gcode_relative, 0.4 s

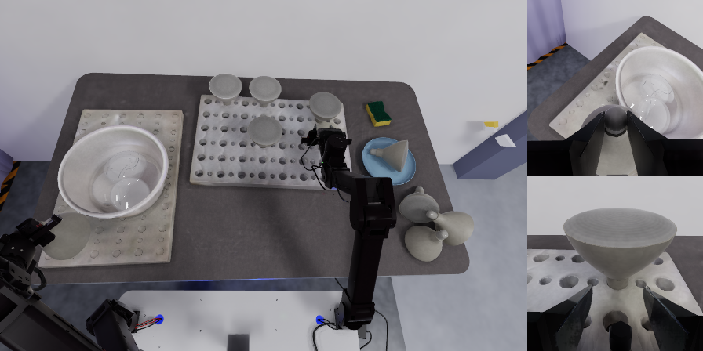R 620 -290 65, 97 -2 -26, -2 -100 0, 53. L 179 433 296, 69 33 -65, 58 -79 21, 23. Camera 2 -2 925, 44 -7 -90, -2 -100 7

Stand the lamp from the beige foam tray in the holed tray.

T1 G91 G1 X-46.3 Y22.1 Z18.9 A8.7 B1.9 C2.7 S53.7
T2 G91 G1 X22.5 Y-38.2 Z-1.4 A-9.9 B-6.2 C-0.6 S0.0
